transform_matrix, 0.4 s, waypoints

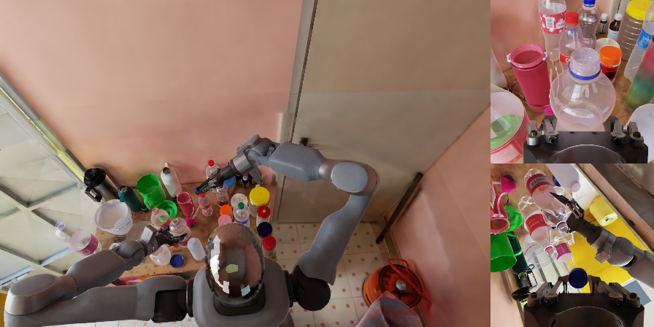R 391 132 435, -18 85 -50, -89 8 45, 29. L 352 260 145, 53 -47 -71, -66 -75 0, 66. Camera -157 -23 1407, 56 -3 -83, -9 -100 -2
right matrix: -0.423 -0.888 -0.180 0.391 -0.528 0.080 0.845 0.132 -0.736 0.453 -0.503 0.435; gripper: 0.029
left matrix: 0.532 -0.662 0.528 0.352 -0.465 -0.750 -0.471 0.260 0.707 0.005 -0.707 0.145; gripper: 0.066

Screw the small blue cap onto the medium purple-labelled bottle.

right matrix: -0.334 -0.936 -0.114 0.393 -0.569 0.104 0.816 0.123 -0.752 0.337 -0.567 0.434; gripper: 0.012
left matrix: 0.533 -0.663 0.525 0.351 -0.466 -0.748 -0.473 0.260 0.706 0.008 -0.708 0.188; gripper: 0.042
